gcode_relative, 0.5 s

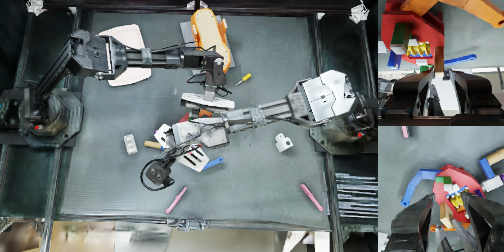R -121 31 99, 0 -1 -100, 62 78 -1, 35. L -59 -18 85, -71 11 -70, -16 -99 0, 24. Camera -284 22 937, 28 0 -96, 2 -100 1

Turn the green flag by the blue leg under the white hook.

T1 G91 G1 X0.4 Y-0.2 Z-5.5 A0.0 B0.1 C-0.6 S35.9
T2 G91 G1 X0.4 Y-0.8 Z2.5 A0.0 B-0.4 C-0.2 S0.0
